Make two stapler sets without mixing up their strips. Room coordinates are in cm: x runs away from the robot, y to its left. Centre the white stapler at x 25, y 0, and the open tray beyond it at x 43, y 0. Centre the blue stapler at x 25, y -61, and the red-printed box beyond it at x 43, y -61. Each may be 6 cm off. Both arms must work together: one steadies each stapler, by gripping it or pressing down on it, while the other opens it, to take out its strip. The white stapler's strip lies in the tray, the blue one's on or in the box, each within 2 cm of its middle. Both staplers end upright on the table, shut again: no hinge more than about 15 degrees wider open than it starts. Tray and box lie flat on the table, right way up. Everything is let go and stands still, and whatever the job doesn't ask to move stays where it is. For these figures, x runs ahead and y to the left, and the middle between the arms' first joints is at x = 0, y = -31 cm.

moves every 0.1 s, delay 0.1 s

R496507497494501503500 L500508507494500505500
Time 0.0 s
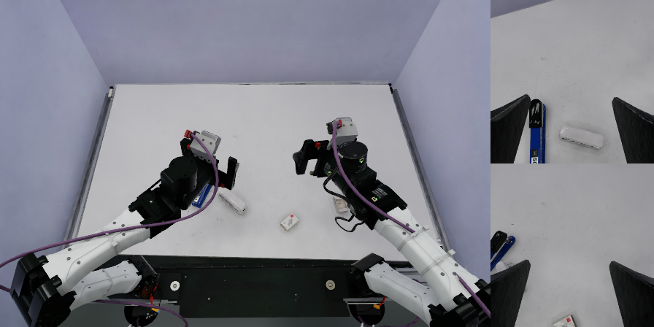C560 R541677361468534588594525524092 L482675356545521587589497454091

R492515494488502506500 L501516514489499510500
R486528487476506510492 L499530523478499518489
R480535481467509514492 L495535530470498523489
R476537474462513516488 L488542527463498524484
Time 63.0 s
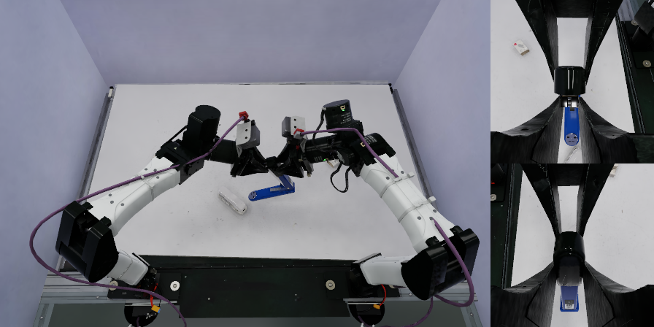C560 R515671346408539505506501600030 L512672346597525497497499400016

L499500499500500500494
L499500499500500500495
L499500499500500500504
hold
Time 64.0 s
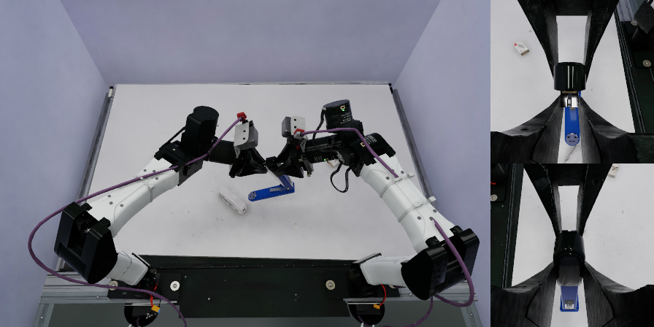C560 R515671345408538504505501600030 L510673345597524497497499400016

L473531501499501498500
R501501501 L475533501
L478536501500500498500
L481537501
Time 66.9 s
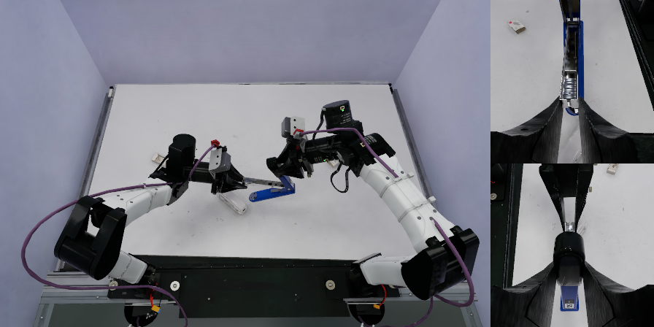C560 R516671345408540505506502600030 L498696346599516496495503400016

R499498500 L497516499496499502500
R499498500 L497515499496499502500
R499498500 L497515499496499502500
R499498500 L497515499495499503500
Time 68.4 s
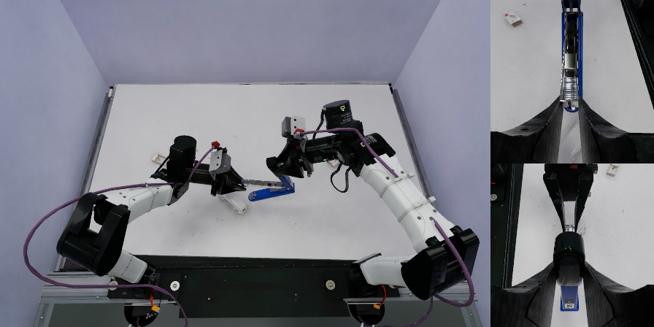C560 R515671345408539505506501600030 L497699346598517496496500400016

L499503499499499501527
L499502500499499501521
L501498502
L501497503
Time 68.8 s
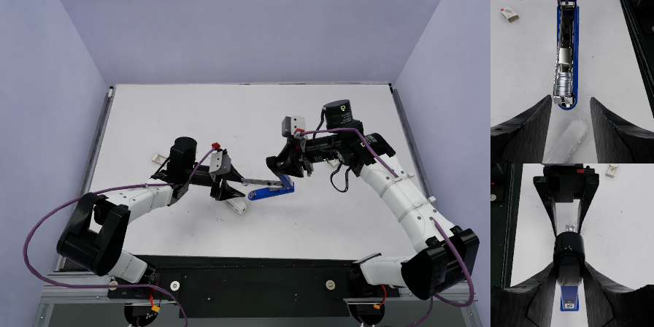C560 R515671346408538505506501600030 L497700345598518495496497400042

L501496503
L501496504
L491494504
L481492505
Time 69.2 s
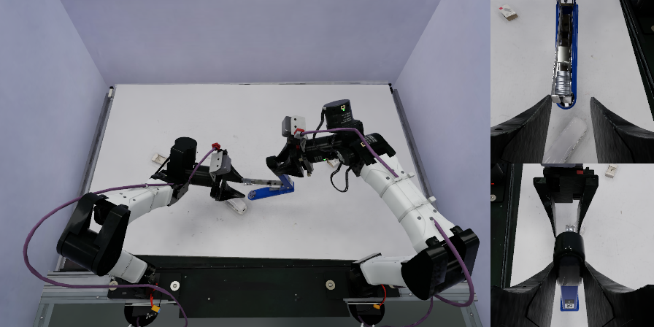C560 R515670346408538505506500600030 L497701345598518495496497400042

L473490504
R500502499 L471485500503501498500
R508495499500500499490 L471478496504503497500
R515489500500500498490 L471473495504504497500
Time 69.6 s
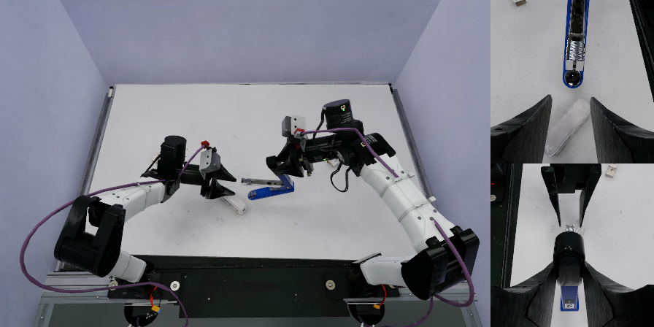C560 R515670346408538505506500600030 L488702347598520499501495400042

R521490506506502493490 L473473496498502500500
R522496512511502487490 L476473497493500503500
R520510514514502481490 L486481493485497508500
R521520519515503476490 L493490489478494512500
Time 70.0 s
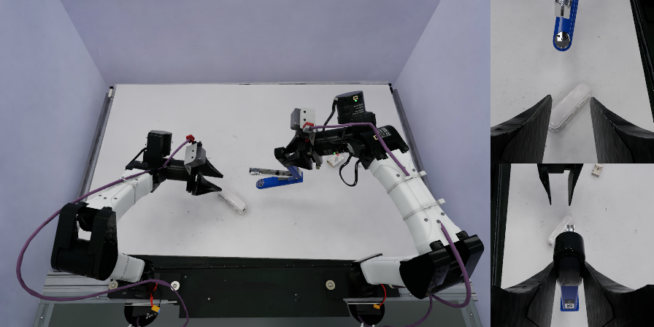C560 R521664349410541512509491599030 L479698349597523501503491400042

R525525522516504472490 L499499489470488517500
R526525523516503470490 L499503492465482521500
R528524523516501469490 L501503494462477524500
R530524523516500468490 L499502497462472525500
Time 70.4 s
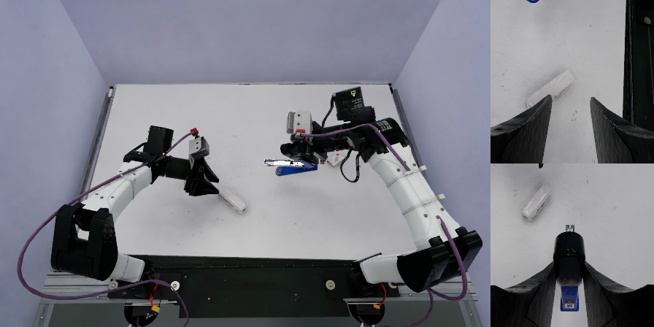C560 R527668355421557522509474596030 L478698346593537502515466407042

R532526522514498466490 L497501499463468525505
R533527521512497464490 L496502500463465526505
R533528520510495463490 L495502501465462526505
R534528519508494463490 L495503502467461526500
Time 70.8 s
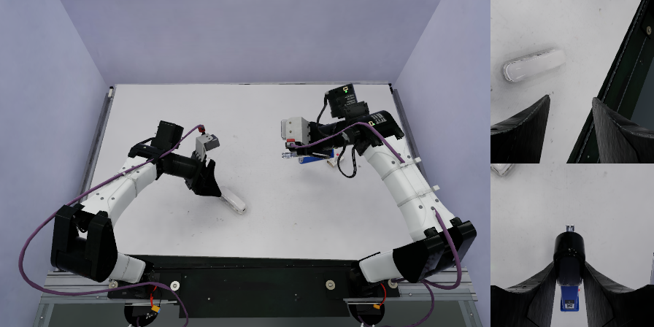C560 R535674362441575530497460592030 L477700343578563507551443436047

R536529517506493463490 L493504503470458526500
R536528516504492462490 L492504504473456526500
R536528514502490462490 L491504506477454526500
R535527513501489462490 L491503507480453527500
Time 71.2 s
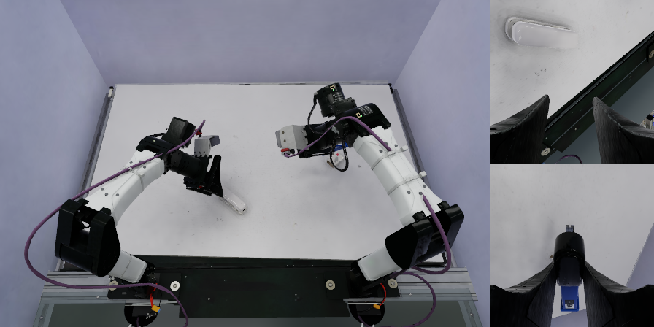C560 R541681367460587530481460590030 L476703342559580509578445471048

R535526510499488462490 L490504510484452527500
R536525508497487462490 L488504512487451528500
R535522507496486462490 L486505514492449529500
R536521507495485462490 L484504515496449530500
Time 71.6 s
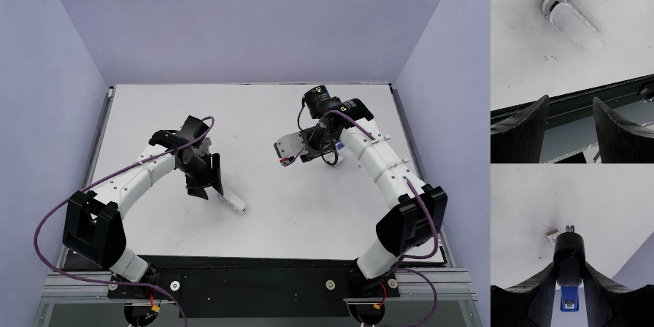C560 R548689371485596525459471587030 L474706343528595509593470520048

R535519505493484462490 L482502517501450529505
R535517504492484462490 L481500518506452529505
R530514502493487467490 L481499519509459525505
R526511499495490473490 L483497518511465523500
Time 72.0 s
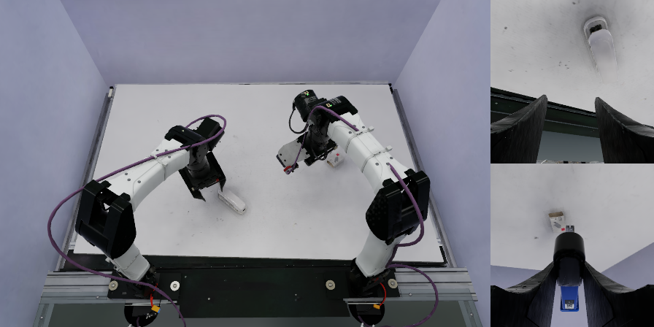C560 R553695374503598520445485582030 L471709345501599511585493553053

R522505496497493479490 L486498516511475516500
R519501495498495483490 L490498513510483511500
R518502493497497485490 L493496511508489507500
R517502492497498486490 L495495509507493505500
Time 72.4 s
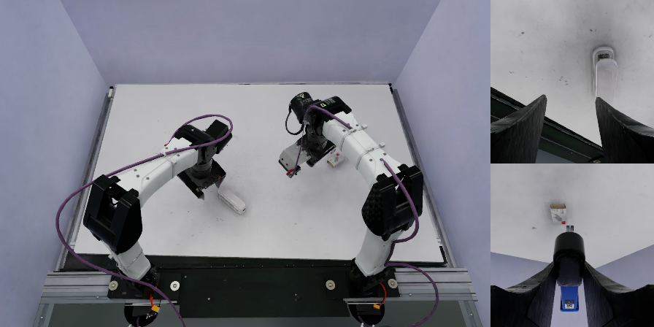C560 R555697375511597519439491579030 L468711347485598514572502569054

R517502492497498487490 L496495507506496505500
R516502492497498487490 L497495507505497504500
R516502492497498487490 L497495506505497504500
R517502492497499487490 L498495506505497504500
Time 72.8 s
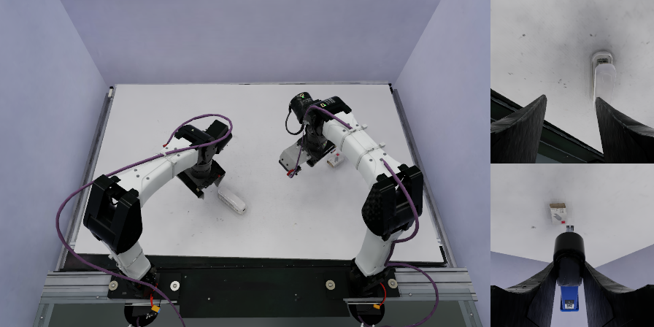C560 R555697375511597520438491578030 L468711348483598514570502571054

R517502492497499487490 L498495506505498504500
R516502492497499487490 L498495506505498504500
R516503492497499487490 L498495505505498504500
R516502492497499487490 L498495506505498504500
R516502492497499487490 L498495506505498503500
R516502492497499487490 L497495506504498503500
R516502492498499487490 L497495506504498503500
R516502493498499487490 L498495506505498503500
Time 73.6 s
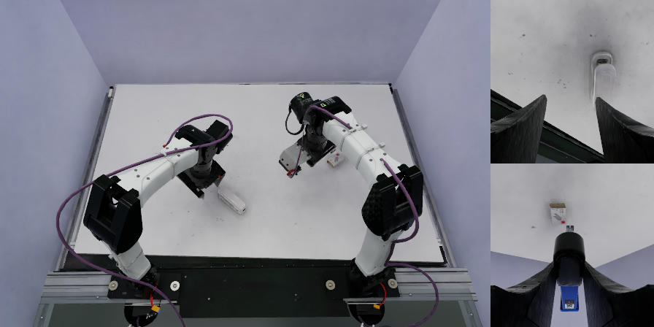C560 R555697375511597520438491578030 L468711348483597515570502572054

R516502493498499488490 L498495505504498503500
R515503493497499488490 L498495505504498503500
R515503493497499489490 L498495506504498503500
R515503493497499489490 L497495506504498503500
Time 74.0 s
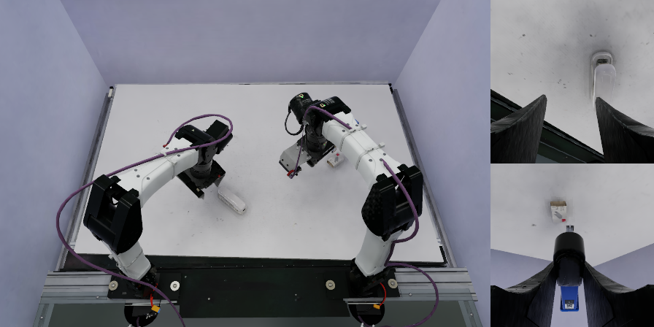C560 R555696375513597520438492578030 L468711348483597515570502572054

R514503494498499489490 L498495506504498503500
R514503494498499489490 L498495505505498503500
R514503494498499489490 L498495505505498503500
R514503494498499489490 L497495506505498503500
R514503494498499489490 L498495506505498503500
R514503494498499490490 L498495506505498503500
R513503494498499490490 L497495506505498503500
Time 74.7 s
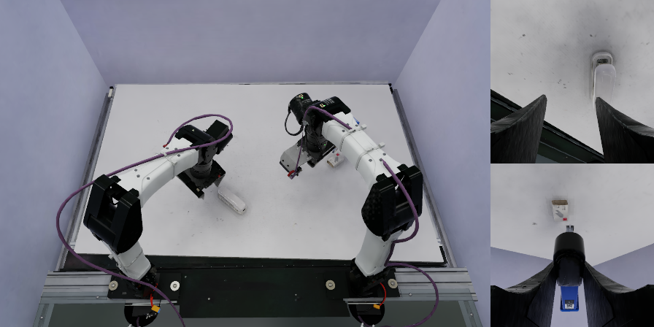C560 R556697375514597520437494578030 L468711348483597515570502572054

R511502495498500492490 L498495506505498503500
R509500497499500494490 L498495506505498503500
R508501497499500494490 L498495506505498503500
R508500498499500495490 L497495506505498503500
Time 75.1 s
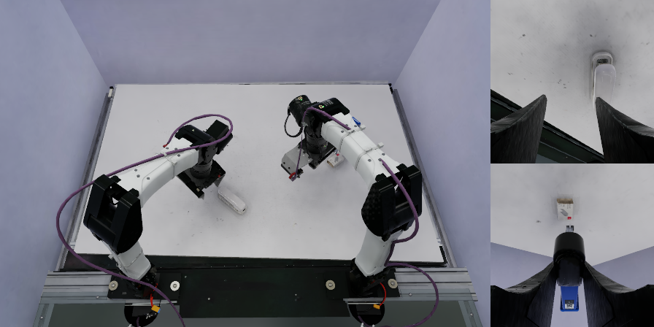C560 R557697374517597519437496577030 L468711348483597515570502572054

R508501498499500495490 L497495506504498503500
R508501498499500495490 L498495505504498503500
R507501498499500495490 L499495505504499503500
R507500498499500495490 L499495504504499502500
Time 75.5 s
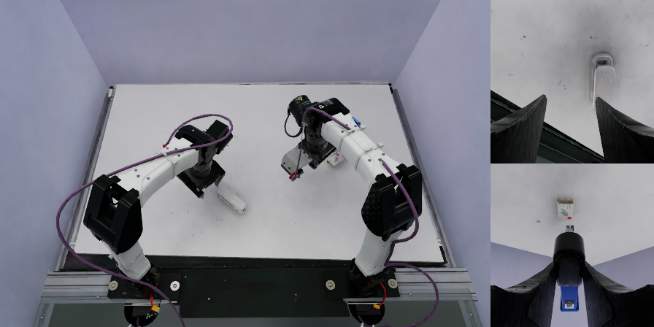C560 R557697374517597518437496577030 L467711348482597515569502572054

R508501498499500495490 L499495504504499502500
R508501498500500495490 L499495504504499502500
R507500498500501495490 L499495504503499502500
R507500498500501495490 L499495504503499502500
R507500499500501495490 L499495504503499502500
R507500499500501495490 L499495504503499502500
R507500499500501495490 L499495504503499502500
R507500499500501495490 L500495504503499502500
R507500499500501495490 L500495504503499501500
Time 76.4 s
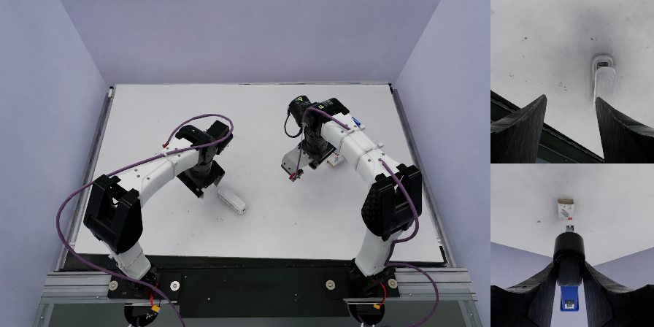C560 R557697374518597518436497577030 L467711349480597516569502572054

R507500499500501496490 L501497503
R506501498499501497490 L500498502
R504501498 L500498502
R503501498 L500499502
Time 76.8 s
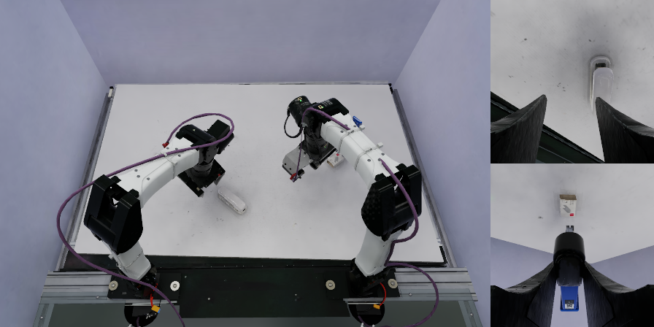C560 R558697374520596519436499577030 L467710349480596517569502573054

R502501498 L500499501
R502501499 L500499501
R502501499 L500499502
L500499501
R501508499503501495490 L500499501
R500515500506501491490 L500499501
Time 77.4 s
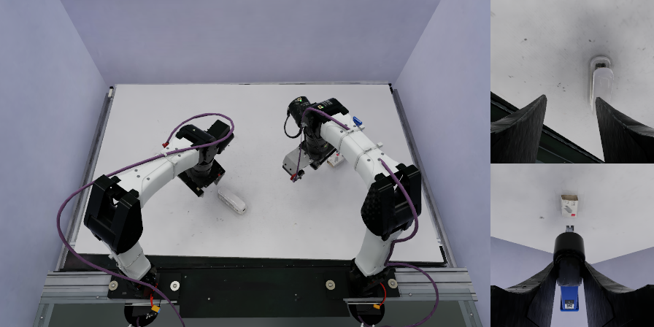C560 R558697374521596518436500577030 L467710349480596517569502573054

R499522500510502487490 L500498502
R498521504514503487490 L500498501
R500516508516503489490 L500499501
R501511511516504492490 L501499501
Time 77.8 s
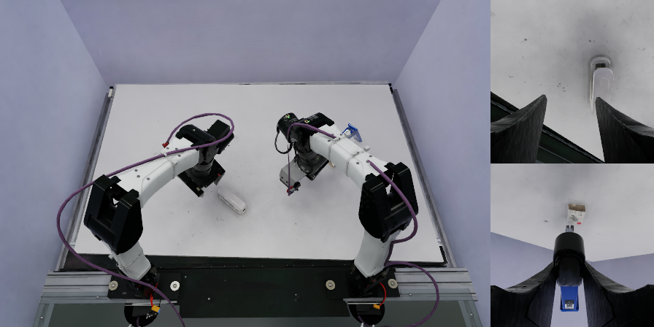C560 R557706371533592521435506576030 L467710349480596517569502573054

R503508511513504495490 L501498501
R503506510510504497490 L501499501
R502505509508503498490 L500499501
R502505506505503499490 L500498501
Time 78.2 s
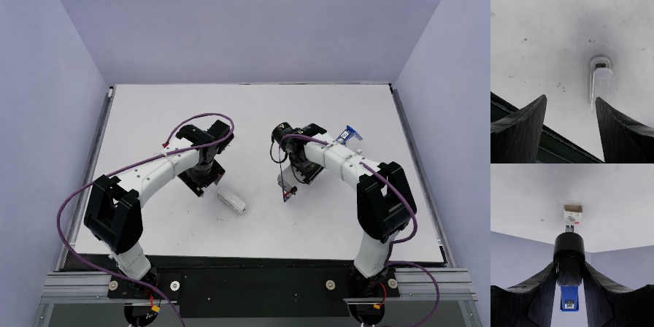C560 R558710372538588528436503577030 L467710349479596517568502573054

R502503505504502499490 L501499501
R502501504504502499490 L500499501
R502500503503502499490
R503500502503502499490
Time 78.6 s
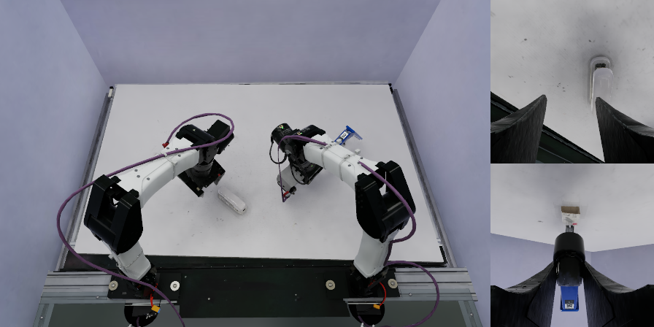C560 R557711373538588529437501577030 L467710349479596517568502573054

R503499502503502499490 L500498501
R503499502503501499490 L500498501
R503499502503501499490 L500499501
R503499502503501499490
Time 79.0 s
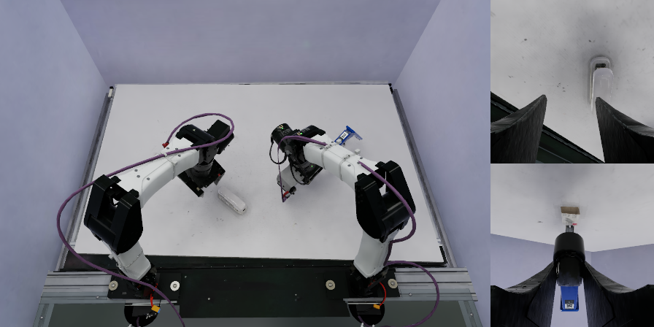C560 R557711373538588529437501578030 L467710349479596517568502573054

R503498502503501499490
R503497503503502499490
R503497502503501499490
R503497502503501499490
R502497502503501499490
R502497502503501499490
R503497502503501499490
R503497502503501499490
R503497502503501499490
R503496503503501499490
R502496503503501499490
R502496502502501499490
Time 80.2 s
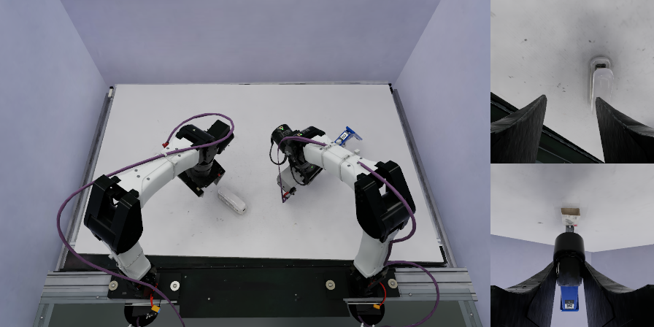C560 R558712373538588530437501578030 L467710349479596517568502573054

R502497502
R502497502
R502497502
R502497502
R502497502
R502497502
R501497502
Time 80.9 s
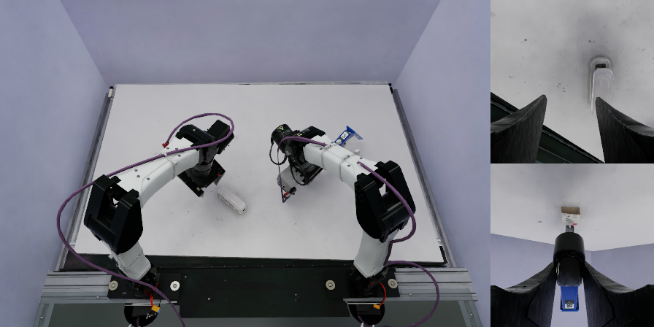C560 R558711373538587530437501578030 L467710349479596517568502573054

R501498501
R501498501
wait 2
R500502501
R500505501
R498509499
R497512497
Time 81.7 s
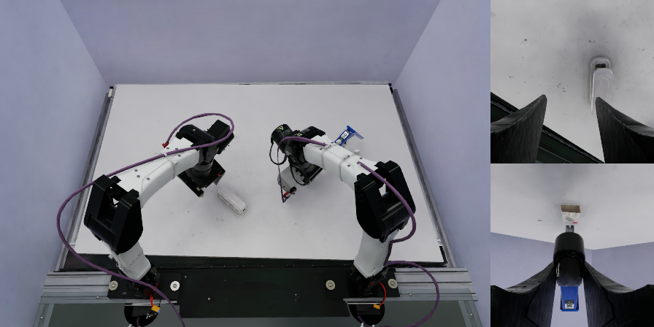C560 R558711374539587531437501578030 L467710349479596517568502573054

R494513494
R491512493
R488511491
R487511490
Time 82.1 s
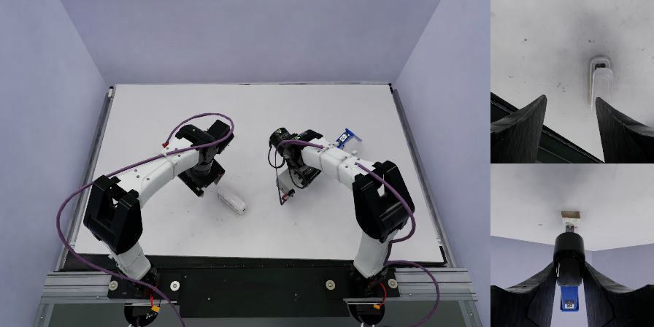C560 R557713372539587531437500578030 L467710349479596518568501573054

R486511488
R486512487
R486512486
R487513485497501500490
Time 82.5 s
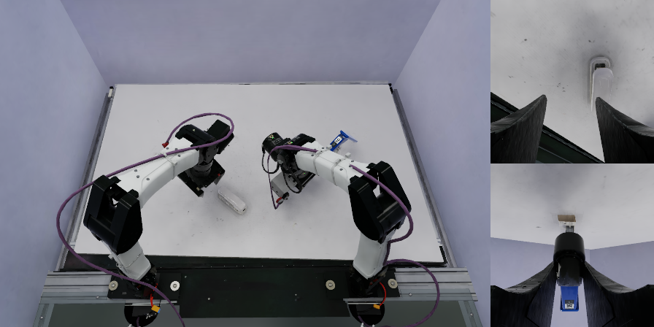C560 R552714371539586534437498578030 L467710349479596518568501573054

R491512487496501500490
R495512488496501500490
R499511490495501500490
R500511491494501500490
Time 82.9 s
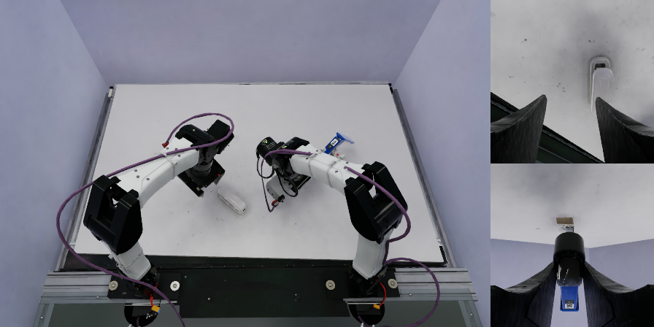C560 R550714369539585535438496578030 L467710349479596518568501573054

R500511491494500500490
R500511491494500500490
R502504492494500500490
R504498494494500500490
R509494498494500500490
R513490502494500500490
R516486507495500501490
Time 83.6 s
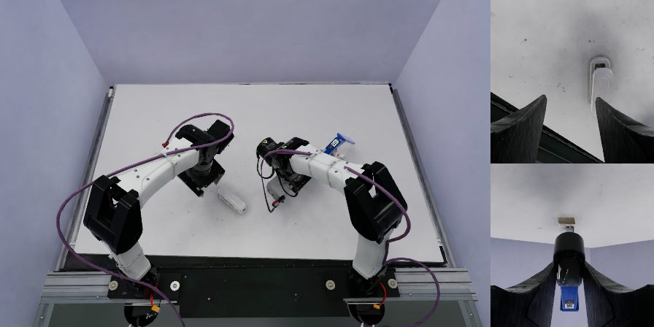C560 R551714369540585534438498578030 L467710349479596518568501573054

R518483512496499502490
R517479512496498504490
R515474512495497506490
R511468510494497509490
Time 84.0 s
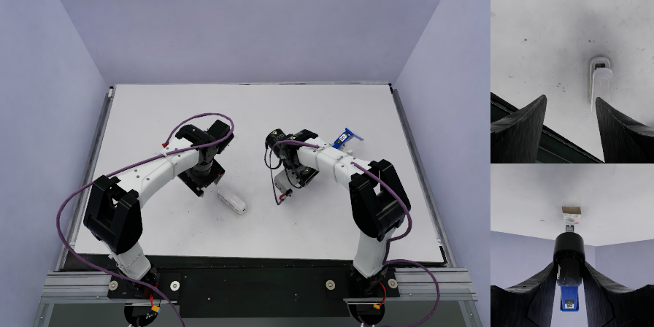C560 R558711373542585530440501580030 L467710349479596518568501573054

R507464508493496511490
R502468502494496510490
R499475497494496508490
R497485493495496506490
